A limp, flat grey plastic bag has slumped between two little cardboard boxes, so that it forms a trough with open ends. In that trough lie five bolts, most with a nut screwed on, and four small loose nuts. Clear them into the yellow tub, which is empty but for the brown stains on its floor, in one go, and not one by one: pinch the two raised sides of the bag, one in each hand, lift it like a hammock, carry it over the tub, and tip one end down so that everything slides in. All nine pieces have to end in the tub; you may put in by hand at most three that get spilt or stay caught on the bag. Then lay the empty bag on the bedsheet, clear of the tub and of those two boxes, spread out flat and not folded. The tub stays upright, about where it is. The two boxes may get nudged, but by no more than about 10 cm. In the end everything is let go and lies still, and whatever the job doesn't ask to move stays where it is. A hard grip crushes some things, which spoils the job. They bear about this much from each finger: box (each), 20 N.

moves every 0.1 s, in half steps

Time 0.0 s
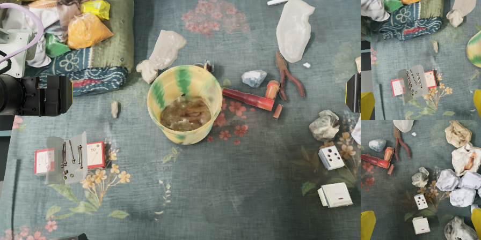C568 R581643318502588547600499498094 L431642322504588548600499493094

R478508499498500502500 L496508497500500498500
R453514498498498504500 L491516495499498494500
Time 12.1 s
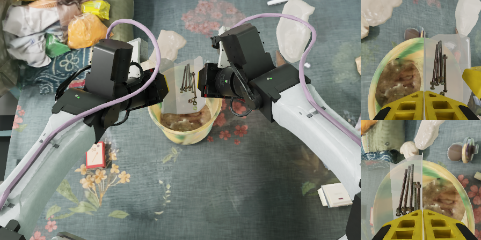C568 R504678344450573546586548518000 L484674340548570553584446494000

R487488524561498507500 L487492528561490507500
R485482526563498508500 L486488530563490508500
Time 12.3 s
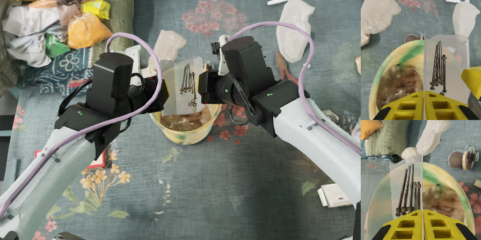C568 R504679344449567554586546524000 L484676340548564561585448489000

R487478526565498508500 L488486530563490508500
R489476524565498508500 L489482528565490508500
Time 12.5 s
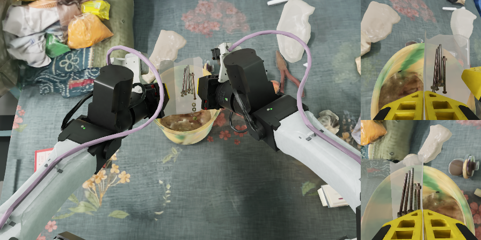C568 R504681344448560561585544529000 L484677340547557568585450483000

R491472521561498509500 L489478526561490507500
R490468519555498507500 L489472526555490507500
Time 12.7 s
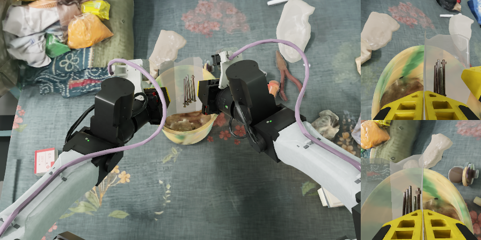C568 R504682344447553567585541534000 L484679340546550573586454478000

R490462517543500507500 L489466526543490505500
R490462515531500506500 L487466524533490504500
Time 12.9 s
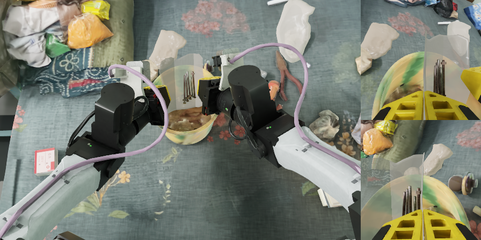C568 R504680346447547571584539537000 L484677341545544577586456475000

R489470509523498505500 L488472518525492503500
R490480503515498504500 L487482512517492504500
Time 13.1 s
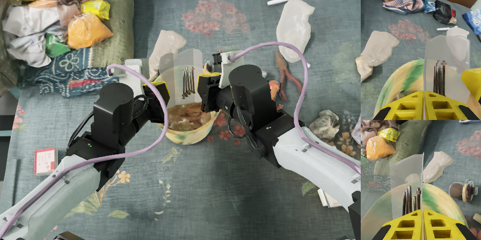C568 R504678347447544573584538538000 L484675342545541579586457474000

R492488499512496503500 L487490508513494505500
R492492497510496501500 L489494507510494503500
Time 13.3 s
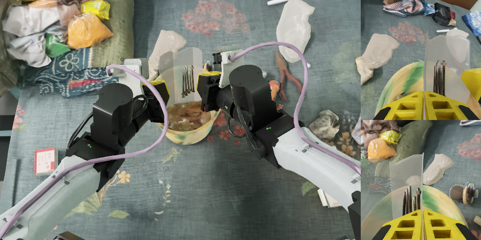C568 R503678347447542574584538539000 L484675342544540580587458473000

R491494495508496501500 L491496505508494503500
R494496497 L493496505506496501500
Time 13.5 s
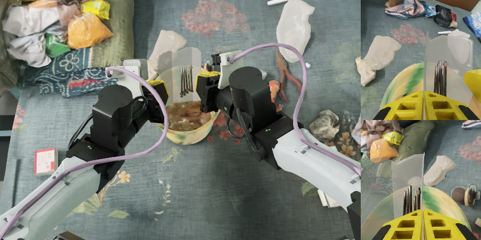C568 R503677347446541574584537540000 L483675343543539581587459473000

L497496504
L500496502
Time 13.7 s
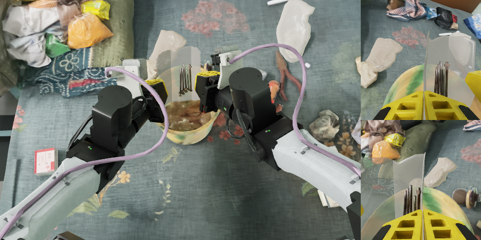C568 R502676347446539574583537541000 L482675343542538582588460474000

hold
R502506498
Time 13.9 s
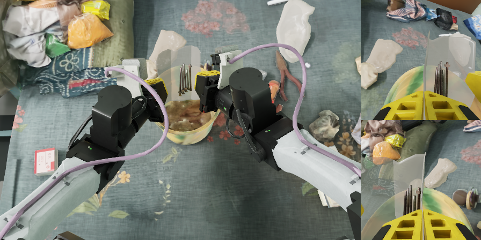C568 R502676347445538575583537542000 L482674343542537583588460474000

R502506498
R502506498
R502506498
R502506498
R502506498
R502498496510500501500 L500496496512500501500
R501492492522500501500 L501490492525500503500
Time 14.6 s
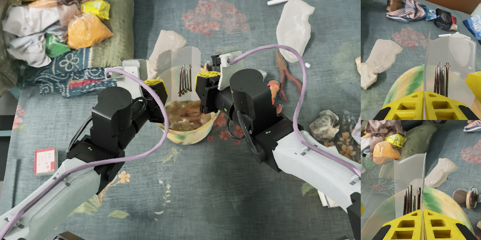C568 R503677346445538575583536543000 L483675342543536583588460472000

R501482492534500502500 L501482488537500504500
R500466498545502505500 L501466492545498505500
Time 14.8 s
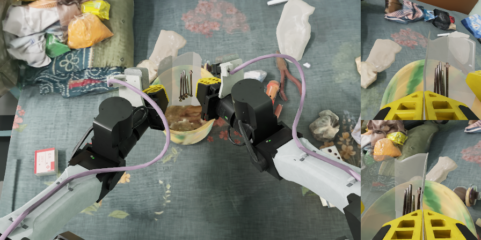C568 R503679344445534576583533545000 L483677340543532584588463469000

R499454508539504507500 L500460498538496501500
R500452516529504507500 L498462502528496499500
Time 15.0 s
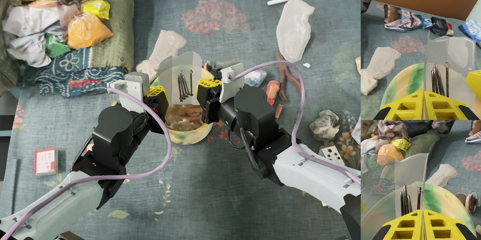C568 R503677344444527579582530548000 L483675340542525587588467466000

R498460518519504506500 L498470504518498498500
R500474514510502503500 L498482502510498501500
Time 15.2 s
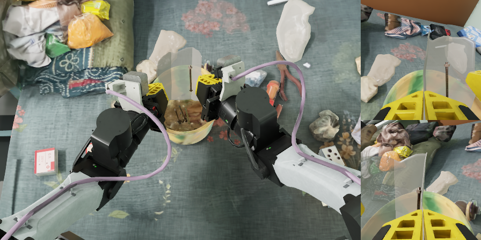C568 R503674344444523580582529549000 L483673340542521588588468466000

R499488508506502501500 L498486504
R500498504 L499486508
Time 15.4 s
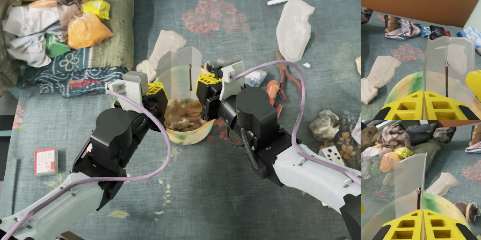C568 R503674344444523580582529549000 L483673340542520588588468465000

R500500502 L499484508
L499484508
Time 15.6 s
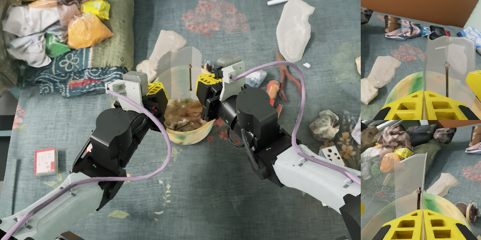C568 R503674344444522580582529549000 L483673340542520588588468465000

L501484508
R501498506 L501488506
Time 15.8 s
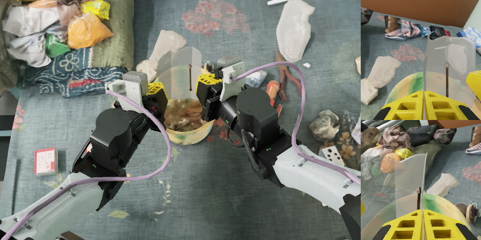C568 R503674344444522580582529549000 L483673340542520589588468465000

R501496508 L502492504
R501496508 L500492504
R501496508 L501490506
R501496508 L501490506
R501496508 L501492506
R501496508 L501490506
R501496508 L501490506
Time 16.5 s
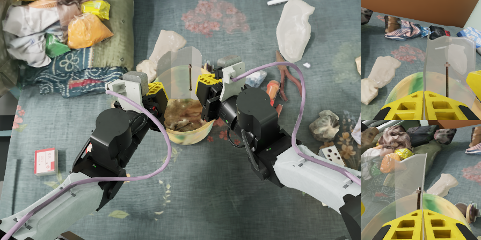C568 R503674344444522580582529549000 L483672340542520589588469465000

R501496508 L501492506
R499496506 L498494504
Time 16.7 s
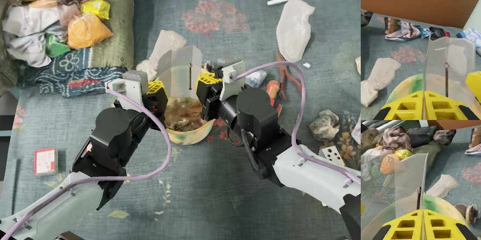C568 R503673344444521580582529549000 L483672341542519589588469465000

R499500506
R500504504
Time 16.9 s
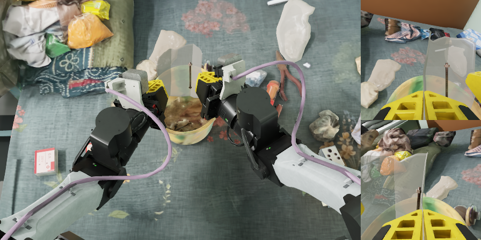C568 R503673345445521581582529549000 L483671341542519589588469465000

R500506502
R500506502
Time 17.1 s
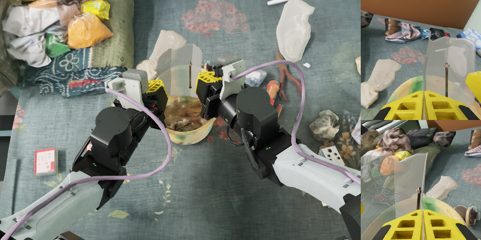C568 R503673345445521581582529549000 L483671341542519589588469465000

R500506500
hold
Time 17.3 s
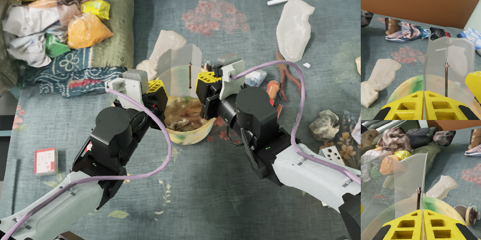C568 R503673345445521581582529549000 L483671341542519589589469465000

hold
hold
R496496500499502490500 L496502502499502490500
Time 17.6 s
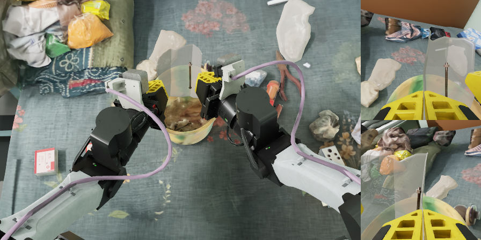C568 R503673345445521581582528549000 L483671341542519589589469465000

R490492503498502480500 L493504505498502480500
R486486504496504468500 L489506505496504466500
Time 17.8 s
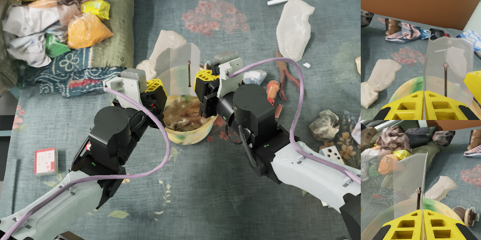C568 R502672346446523581584525549000 L482671342542518589588466466000

R484484502495504460500 L485512506495506456500
R486488498492506453500 L488518501494510450500
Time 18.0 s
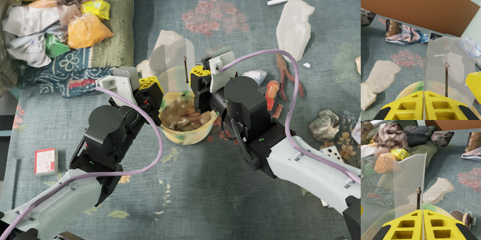C568 R499670347449528581586518548000 L479671343542515589584458467000

R489490493492508449500 L492516499494512448500
R491488493491508447500 L498510496495516446500
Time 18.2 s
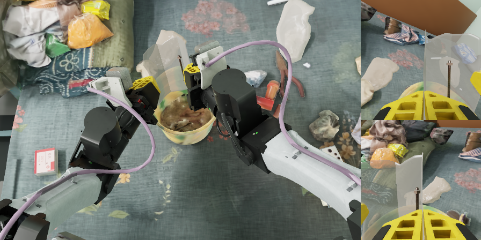C568 R497668348453534582588508547000 L478673345544511589579448468000

R495492493491510447500 L499504494497516446500
R503502494491508459500 L503502490499516458500
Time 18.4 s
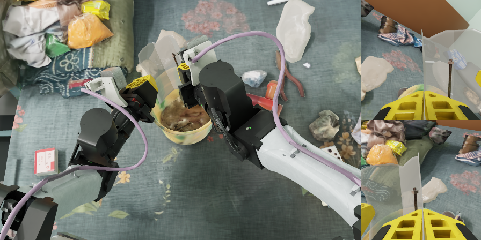C568 R495664347457538582588499547000 L477674345546506588572439467000

R507514495489510463500 L503502488498514464500
R510522499489510463500 L501502488498514466500
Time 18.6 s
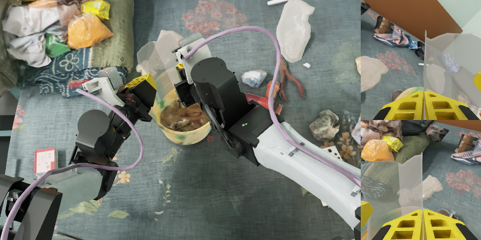C568 R495664348462542582589493545000 L477673346548502588566433465000

R502516498490510465500 L501508490496514468500
R499512494492506471500 L501510488497512472500
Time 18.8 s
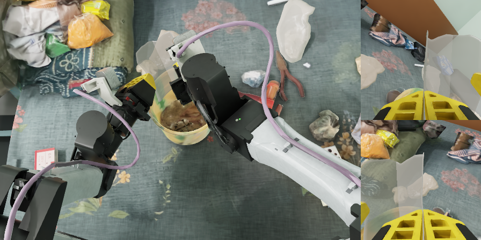C568 R494663348466545583589487543000 L476674346549500587561429465000

R499512492492506471500 L501506488497512474500
R501510494492506471500 L500504486497512472500
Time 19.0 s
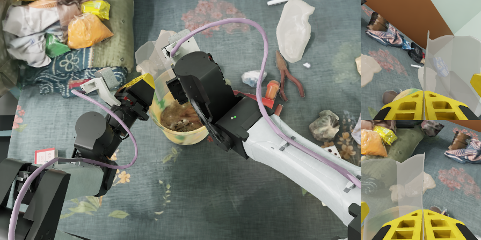C568 R493663349470547583589482542000 L476674347550497586556425465000

R497510494491506473500 L501506488497510474500
R501514492491504479500 L502506486498510480500
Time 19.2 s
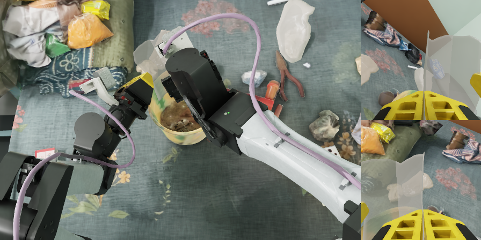C568 R492662349473549583588478542000 L476674347551495586552422465000

R507518489492504485500 L504504483499508488500
R509520489493502489500 L504504483499508492500
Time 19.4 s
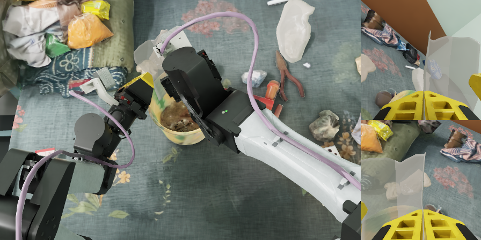C568 R493662349475550583588476541000 L476673347551494586550421465000

R505518489493500493500 L502506484499506494500
R503516490495500493500 L500508486500506496500
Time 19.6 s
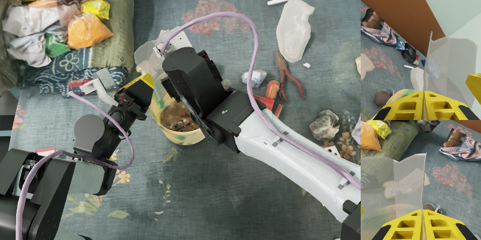C568 R493663349476551583588475540000 L476673346552493585548420464000

R501514490495500495500 L501506488
R499512492496500497500 L501504494
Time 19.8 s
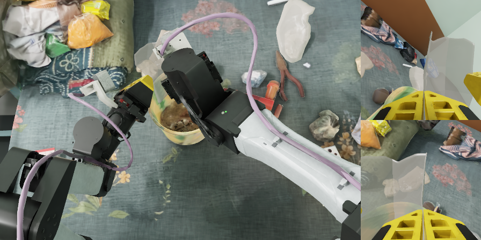C568 R494663348477552582588474541000 L476674345553493584547420463000

R499510494 L502504496
R500506496 L500502500
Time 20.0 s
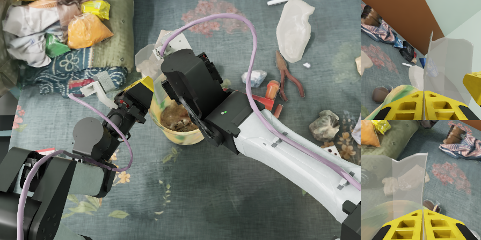C568 R494664348478553582588474541000 L476674345554493584547420463000

R498504496
R496504498
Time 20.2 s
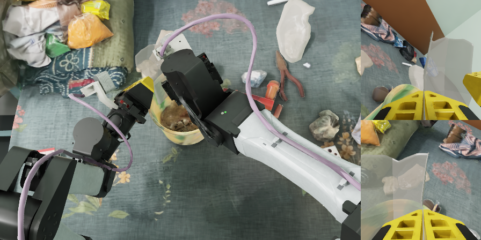C568 R494664348478553582587474541000 L476674345554493584547420463000

R498502498
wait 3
R503502496493502507500 L502496498493504505500
R507502491486506514500 L505492493487508512500
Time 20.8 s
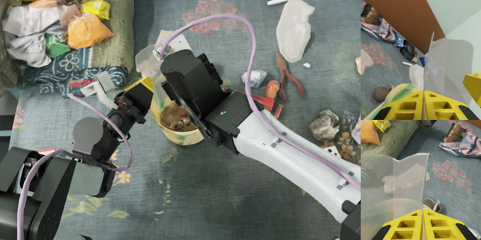C568 R494665347478554581588475540000 L476675345554495584547419464000

R516502484475510523500 L510486487476512521500
R524500481467514530500 L516482482471516528500
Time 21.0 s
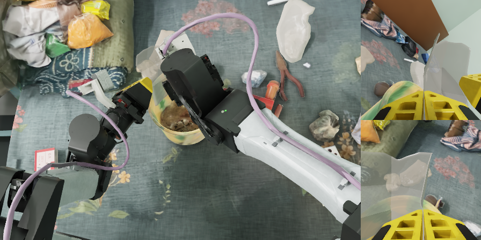C568 R495665347478557579590481539000 L476672343556500583549420466000

R531502472462514535500 L523488477462520533500
R532500462458512539500 L527506475454520536500
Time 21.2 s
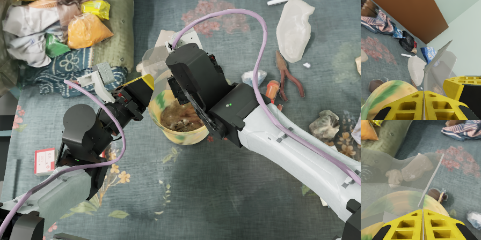C568 R497667346477562575593491536000 L478666342561506579552421467000

R537496453456510540500 L528524466446514537500
R542492449454508540500 L527530460442510539500
